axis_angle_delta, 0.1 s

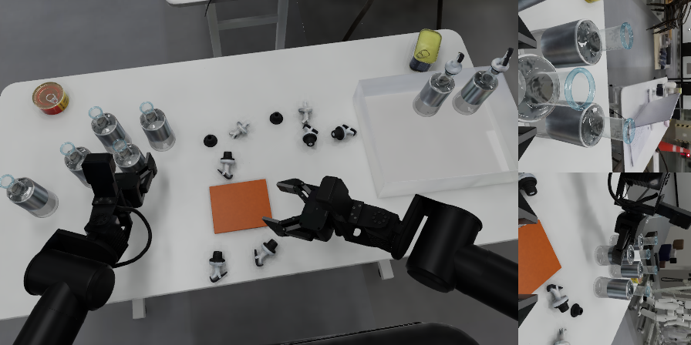R 389 -26 122, 47 78 -42, 85 -52 0, 68. L 550 258 77, 90 -10 -43, -11 -99 0, 74. Camera 161 39 879, 37 -6 -93, -15 -99 0

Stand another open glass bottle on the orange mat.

right position: 0.0 0.0 0.0; gripper: 6.8
left position: 0.0 0.0 0.0; rotation: 0.47 0.88 0.08 0.1; gripper: 7.2
